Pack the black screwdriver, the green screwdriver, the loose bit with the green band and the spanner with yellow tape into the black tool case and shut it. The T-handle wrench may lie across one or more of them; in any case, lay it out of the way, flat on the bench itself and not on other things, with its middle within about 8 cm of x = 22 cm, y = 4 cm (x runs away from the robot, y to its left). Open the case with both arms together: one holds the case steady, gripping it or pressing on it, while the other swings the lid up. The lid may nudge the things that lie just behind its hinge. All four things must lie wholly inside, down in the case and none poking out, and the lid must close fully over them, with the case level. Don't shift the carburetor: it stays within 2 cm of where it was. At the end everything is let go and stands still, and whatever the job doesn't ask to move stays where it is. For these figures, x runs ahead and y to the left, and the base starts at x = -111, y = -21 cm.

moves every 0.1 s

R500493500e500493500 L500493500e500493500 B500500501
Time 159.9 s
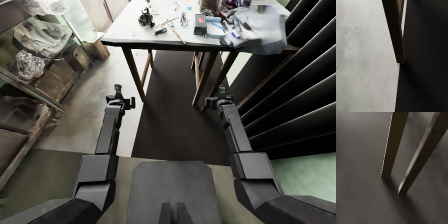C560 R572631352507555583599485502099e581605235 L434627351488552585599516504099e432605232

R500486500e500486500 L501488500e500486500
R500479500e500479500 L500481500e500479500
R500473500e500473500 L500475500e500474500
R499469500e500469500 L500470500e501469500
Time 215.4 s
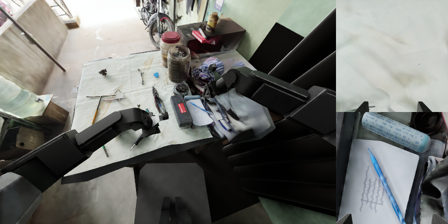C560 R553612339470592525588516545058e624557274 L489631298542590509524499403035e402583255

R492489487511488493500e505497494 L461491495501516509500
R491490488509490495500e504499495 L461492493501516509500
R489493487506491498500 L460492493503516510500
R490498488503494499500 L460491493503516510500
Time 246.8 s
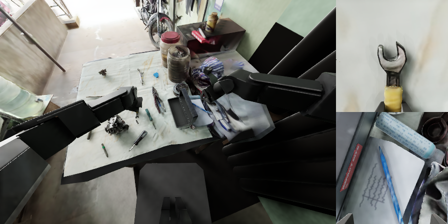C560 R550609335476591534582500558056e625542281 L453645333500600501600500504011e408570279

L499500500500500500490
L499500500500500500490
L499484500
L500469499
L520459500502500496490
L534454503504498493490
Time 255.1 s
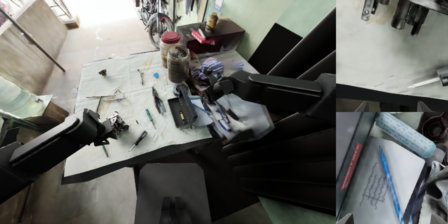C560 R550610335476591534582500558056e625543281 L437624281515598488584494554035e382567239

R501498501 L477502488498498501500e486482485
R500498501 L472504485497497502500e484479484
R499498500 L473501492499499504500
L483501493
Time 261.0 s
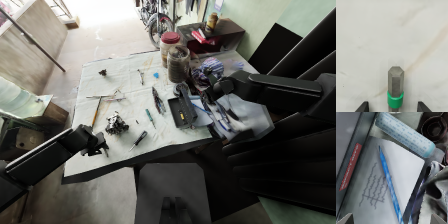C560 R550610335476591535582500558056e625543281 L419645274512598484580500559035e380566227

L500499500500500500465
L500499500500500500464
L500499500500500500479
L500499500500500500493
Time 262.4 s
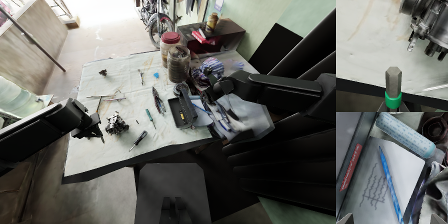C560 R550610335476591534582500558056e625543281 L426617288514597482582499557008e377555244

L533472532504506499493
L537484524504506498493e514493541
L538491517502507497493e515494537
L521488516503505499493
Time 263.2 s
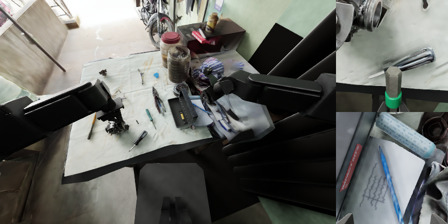C560 R550610335476591535582500558056e625543281 L450611301517597483588493546008e389555269

L521495515502502499493
L524496516502502499493e517495524
L535495521502504498493e524495531
L522492517503503499493
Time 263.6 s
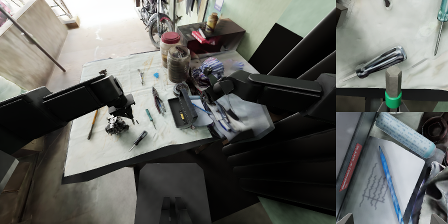C560 R550610335476591534582500558056e625543281 L459611305518597484590491543008e395555277

L521495515502502499493
L525497514501503499493
L535495519502504498493
L523494515
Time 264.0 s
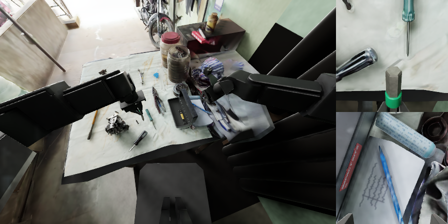C560 R550610335476591535582500558056e625543281 L471611311519597484592488539008e404557285

L521495514501502499493
L525496517501503499493
L535494521502504498493
L523494515
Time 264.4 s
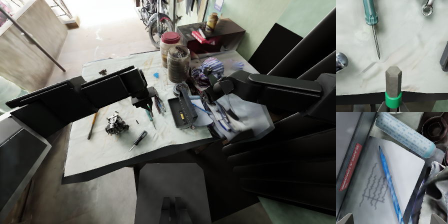C560 R550610335476591535582500558056e625543281 L480611315520597484593487535008e412557291

L520497513501501499493
L525498515502502499493
L536497518502504498493
L524496513502503499493
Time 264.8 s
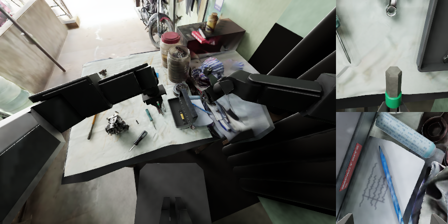C560 R550610335476591535582500558056e625543281 L493612319522596483594484530008e423559296

L519503511501501500493
L523510509502502500493
L534514506501503499493
L523510500
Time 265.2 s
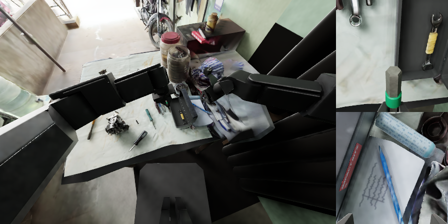C560 R550610335476591535582500558056e625543281 L503615323522596485595482527008e432561298

L515517496499501499493
L515523496
L523529491499501499493
L519518492
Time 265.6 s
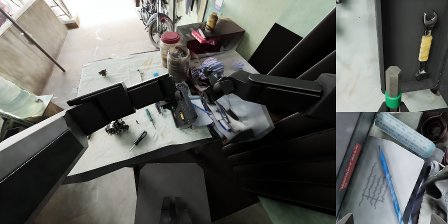C560 R550610335476591535582500558056e625543281 L510625320522596484595482524008e438568297

L512518495
L509523498
L512527493498500499493
L508523493
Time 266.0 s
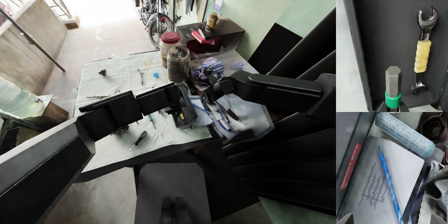C560 R550610335476591535582500558056e625543281 L515634318523596484596481523008e443573294

L500517500
L496514502
L498512501
L500507501
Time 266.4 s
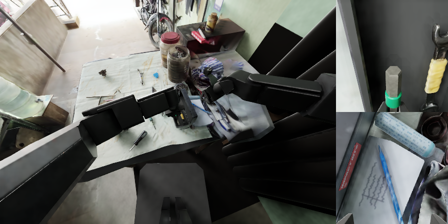C560 R550610335476591535582500558056e625543281 L514640318522596484596482523008e444576292

L499504500
L498504501
L497505500
L495506501
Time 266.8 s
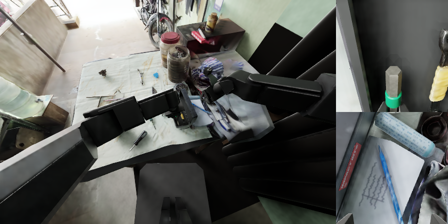C560 R550610335476591535582500558056e625543281 L514642318523596484596481523008e444577291

L495506501
L495503501
L496501501
L496499502
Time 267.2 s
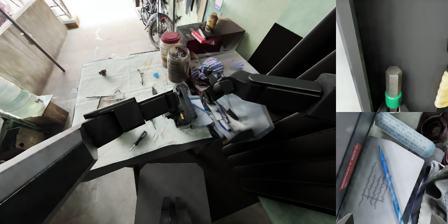C560 R550610335476591535582500558056e625543281 L514644317523596483596481523008e444578291

L496499502
L496499502
L496499502
L497499502
L498499501
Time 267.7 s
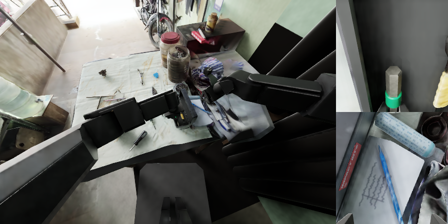C560 R550610335476591535582500558056e625543281 L514644318523596484595481523008e444578290

hold
L500499500500500500514
L500498500500500500510
L500499500500500500508
hold
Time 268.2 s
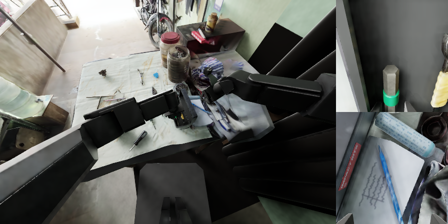C560 R550610335476591535582500558056e625543281 L515643318524596484595480523016e444578290

hold
hold
L496483499
L492468498
L476459504501499502527
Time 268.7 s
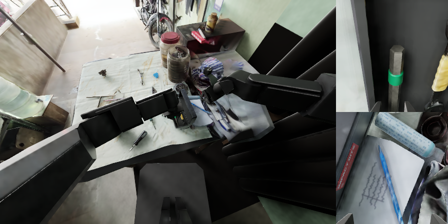C560 R550610335476591535582500558056e625543281 L512638316522596482595483526022e441577291

L460457513503497504527
L456471514502495504516
L460484509500496504500
L464490506499496504500
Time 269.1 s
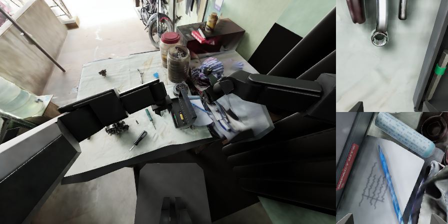C560 R550610335476591535582500558056e625543281 L496631320518597483594488533043e430570293

L474490507500497504500
L473490508500497504500
L473491507500497503500
L468491508500496504500
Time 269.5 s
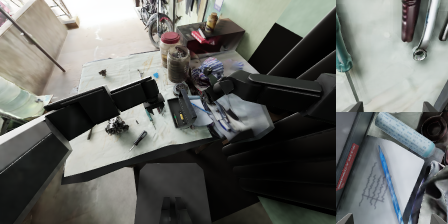C560 R550610335476591535582500558056e625543281 L485630322514597482592494539043e424566292

L472491507500496503500
L483491506
L487492504500499501500
L488492504500499502500
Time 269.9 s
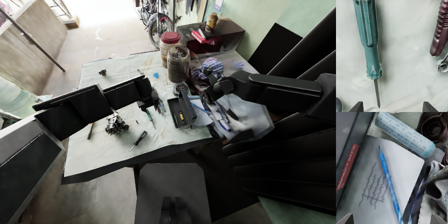C560 R550610335476591535582500558056e625543281 L478629323512598482591497542043e420564291

L488492505500499502500
L489493505
L488494504500499502500
L488494504
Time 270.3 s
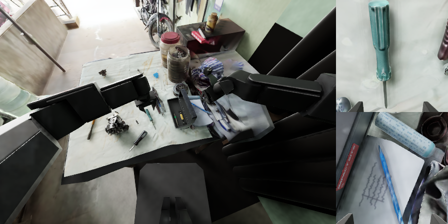C560 R550610335476591535582500558056e625543281 L476628323511598481590498543043e419562292

L489493505500498501500
L489494505
L492494505
L494494504
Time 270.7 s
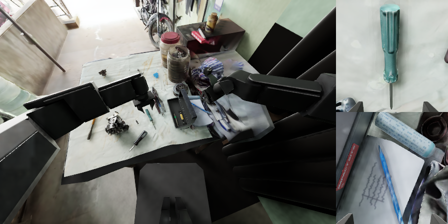C560 R550610335476591535582500558056e625543281 L474628324510598481590499544043e417562291

L496494504
L496494504
L496494504
L496494504
L497495504
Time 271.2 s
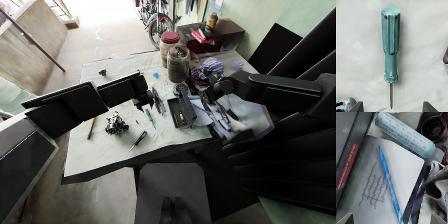C560 R550610335476591535582500558056e625543281 L473627325510598482590499544043e417561292

L498497501
hold
hold
hold
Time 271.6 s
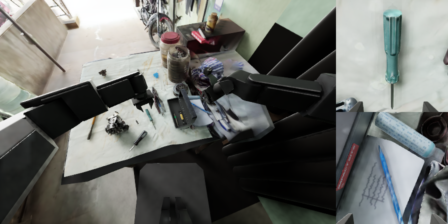C560 R550610335476591535582500558056e625543281 L473627325510598482590499545043e417561291

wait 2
L500512501
L500524501
L499524498
L500525493
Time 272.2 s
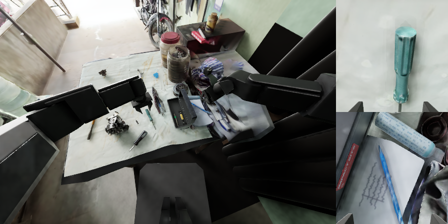C560 R550610335476591534582500558056e625543281 L470633325509598481589500545043e417563290

L505520498
L507521497
L508517495
L508514495
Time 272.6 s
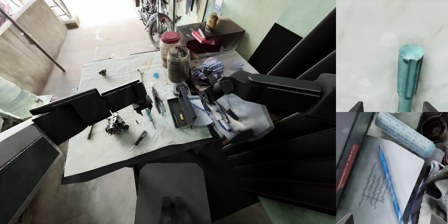C560 R550610335476591535582500558056e625543281 L469639325509598481589500545043e418566289

L508512497
L509512496
L509512495
L508512496
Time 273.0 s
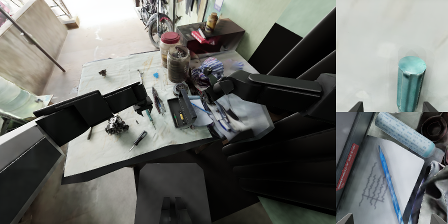C560 R550610335476591535582500558056e625543281 L469642326509598482589500545043e419568288

L508512496
L508510495
L508506495
L509504496
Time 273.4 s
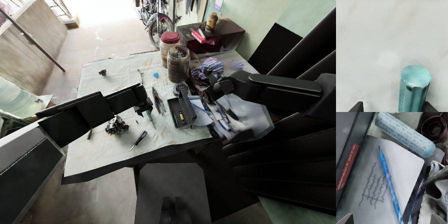C560 R550610335476591535582500558056e625543281 L469644326509598481589501546043e419569288

L509504496
L509503496
L509503496
L507503496
L503501498
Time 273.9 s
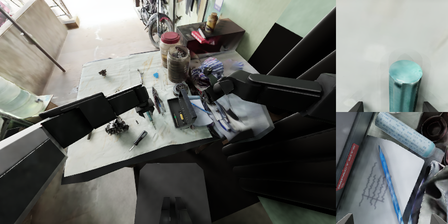C560 R550610335476591535582500558056e625543281 L471645325510598481589500545043e421570288

hold
hold
hold
L500499500500500501460
L500499500500501501460
